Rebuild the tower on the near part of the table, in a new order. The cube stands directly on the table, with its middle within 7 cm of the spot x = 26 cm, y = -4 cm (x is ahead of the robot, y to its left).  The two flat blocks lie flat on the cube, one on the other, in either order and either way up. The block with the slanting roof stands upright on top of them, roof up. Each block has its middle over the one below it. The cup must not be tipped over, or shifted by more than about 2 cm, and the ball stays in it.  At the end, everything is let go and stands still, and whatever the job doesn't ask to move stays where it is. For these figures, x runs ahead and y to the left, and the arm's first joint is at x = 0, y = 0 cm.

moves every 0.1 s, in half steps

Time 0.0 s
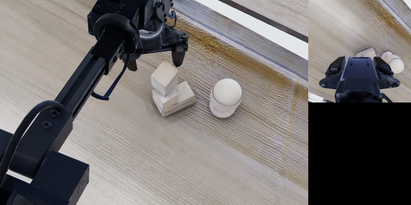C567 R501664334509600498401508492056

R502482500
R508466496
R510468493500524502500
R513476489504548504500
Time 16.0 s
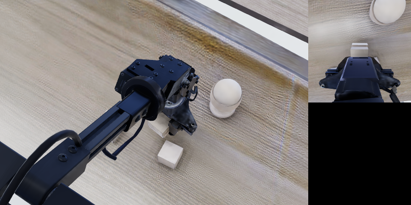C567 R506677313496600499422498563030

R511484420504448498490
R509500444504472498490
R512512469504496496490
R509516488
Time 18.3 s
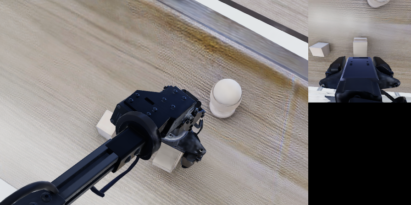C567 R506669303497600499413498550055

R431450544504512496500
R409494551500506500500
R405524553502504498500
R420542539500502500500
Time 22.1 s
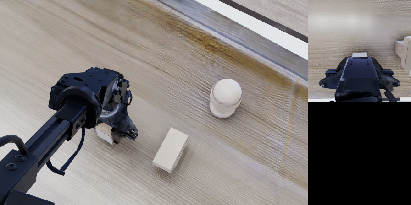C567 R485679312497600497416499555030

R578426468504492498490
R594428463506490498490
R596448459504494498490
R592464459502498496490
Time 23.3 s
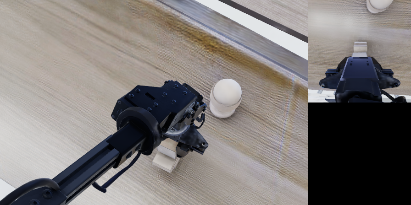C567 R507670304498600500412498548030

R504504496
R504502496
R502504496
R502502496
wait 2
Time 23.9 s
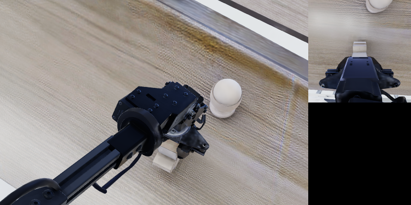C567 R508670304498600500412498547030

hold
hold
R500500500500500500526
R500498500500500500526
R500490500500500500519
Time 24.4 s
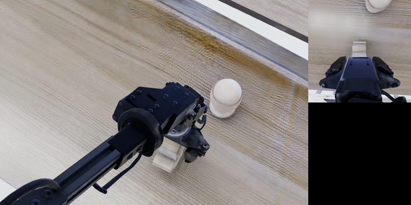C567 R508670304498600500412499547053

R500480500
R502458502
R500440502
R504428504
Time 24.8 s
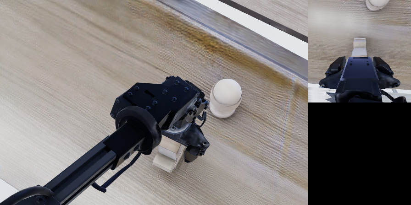C567 R507666303497600498412498547055

R504428504
R504442504
R502456504
R500474504
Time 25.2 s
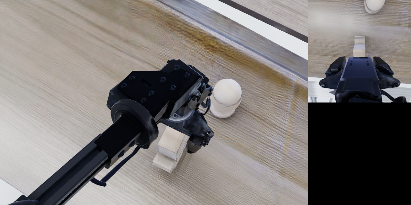C567 R507656303497600498412498547055

R502484502
R500490502
R500490502
R500492502
R500490502
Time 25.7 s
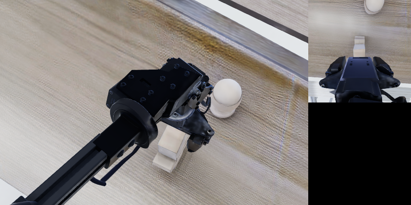C567 R507655303498600499412498547055

R502492500
R500496502
hold
hold
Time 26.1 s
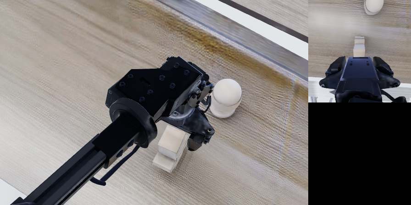C567 R507655303498600499412498547055

hold
hold
hold
hold
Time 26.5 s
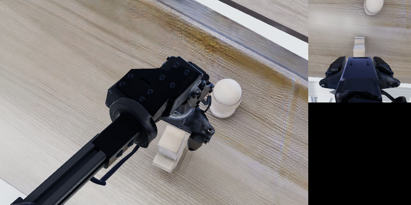C567 R508655303498600500412498547055

hold
hold
hold
hold
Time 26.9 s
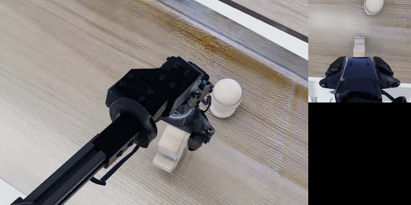C567 R508655303498600499412498547055

hold
hold
hold
hold
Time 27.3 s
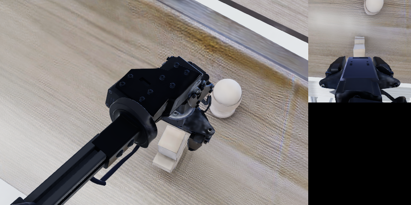C567 R508655303498600499412498547055

done
